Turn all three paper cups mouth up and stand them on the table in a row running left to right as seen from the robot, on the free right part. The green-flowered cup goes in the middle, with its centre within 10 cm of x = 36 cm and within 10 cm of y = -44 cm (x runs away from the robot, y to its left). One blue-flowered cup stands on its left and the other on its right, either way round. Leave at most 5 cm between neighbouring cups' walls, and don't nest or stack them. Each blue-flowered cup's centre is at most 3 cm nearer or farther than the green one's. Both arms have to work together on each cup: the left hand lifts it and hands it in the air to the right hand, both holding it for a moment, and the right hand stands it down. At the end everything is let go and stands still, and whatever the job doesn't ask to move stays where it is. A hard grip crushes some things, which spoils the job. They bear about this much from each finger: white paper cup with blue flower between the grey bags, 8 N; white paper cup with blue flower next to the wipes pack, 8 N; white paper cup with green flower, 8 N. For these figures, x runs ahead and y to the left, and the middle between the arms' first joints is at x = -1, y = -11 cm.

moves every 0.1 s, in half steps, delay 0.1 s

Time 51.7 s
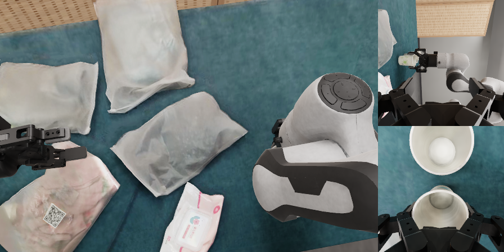C567 R550682305500600500516500401069e563530236 L454635301599500516500400501085e422538231

R500512502
R500508502
R500504502
hold
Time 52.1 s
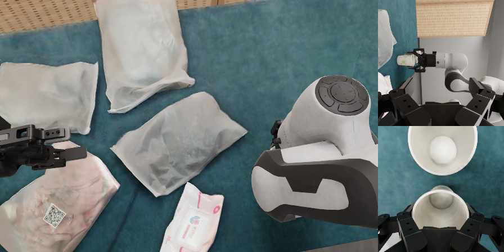C567 R550684305500600500516500401069e562531238 L454635301599500516500400501085e422538231

R502502500500500500516
R500502500500500500516
R500502500500500500513
hold
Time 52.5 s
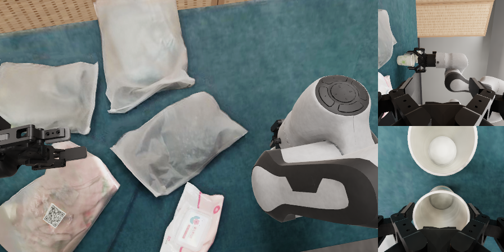C567 R550684305500600500516500401083e562531238 L454635301599500516500400501085e422538231

hold
hold
R500488500
R500476500
R502442498
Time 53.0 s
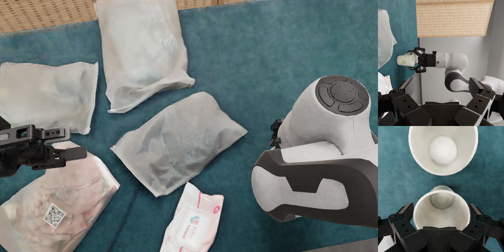C567 R550683305500600500516500401085e563530236 L454635301599500516500400501085e422538231

R503418496
R508390497
R515378496
R532378501
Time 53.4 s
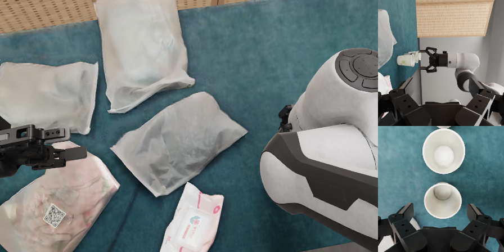C567 R551664306500600501516501401085e565527218 L454635301599500516500400501085e422538231

R546384503
R560408504
R562424503
R546454501
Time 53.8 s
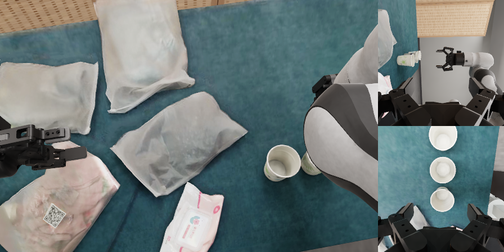C567 R561642307500600501515501401085e568528200 L454635301599500516500400501085e422538231

R528472500
R508490499
R504496499
hold
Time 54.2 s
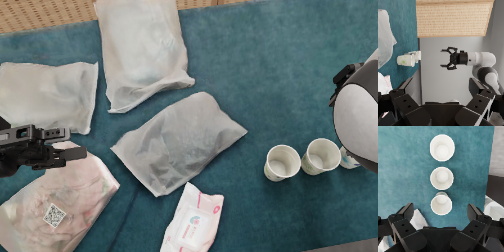C567 R566637307500600500516500401085e569529197 L454635301599500516500400501085e422538231

hold
hold
hold
hold
